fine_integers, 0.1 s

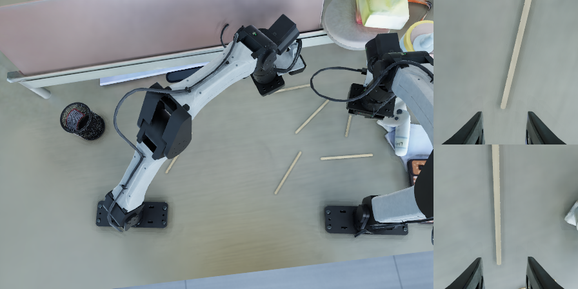R 275 -301 66, -1 -2 -100, -24 -97 2, 34. L 362 -68 60, 9 -20 -98, -91 -40 0, 34. Camera -7 -7 860, 24 10 -97, 3 -100 -10
27522,-30096,6587,30958,-3765,-35,3391,36152,-6807,6019,25212,-16436,2810,3374

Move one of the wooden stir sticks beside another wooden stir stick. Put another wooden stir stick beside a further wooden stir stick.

27394,-29619,5799,31086,-3917,-160,3342,36304,-8227,5935,24778,-16739,2917,3302
